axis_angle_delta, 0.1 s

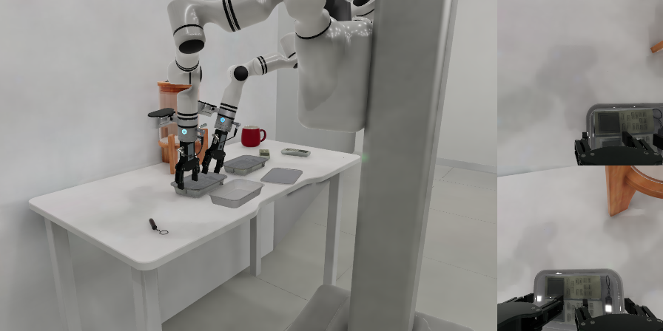R 386 70 50, 14 28 -95, 7 -96 -28, 62. L 380 191 47, 11 -8 -99, 7 -99 9, 62. Camera -394 1014 425, 53 -80 -28, -83 -56 0

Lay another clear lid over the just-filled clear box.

right position: 0.1 0.0 -0.1; rotation: 0.96 -0.27 0.11 0.5
left position: 0.0 -0.2 -0.2; rotation: -0.93 -0.14 -0.33 0.7; gripper: 6.2
